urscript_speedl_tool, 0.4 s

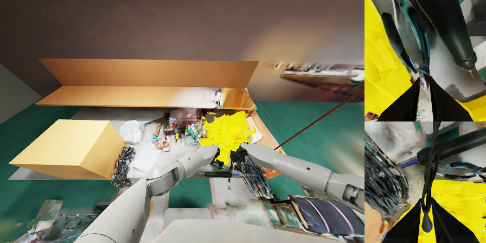R 410 825 307, 1 100 0, -94 1 35, 23. L 232 894 324, 1 100 -2, -63 -1 -78, 21. Base. Camera 943, 0 75 66, 100 0 0

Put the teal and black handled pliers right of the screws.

speedl(in_tool([0.051, 0.097, 0.016, -0.03, 0.06, 1.37]), a=5) # right
rq_move(230) # right
speedl(in_tool([-0.257, 0.068, -0.004, -0.02, -0.03, -0.04]), a=5) # left
rq_move(255) # left
set_base([0.000, 0.000, 0.000])
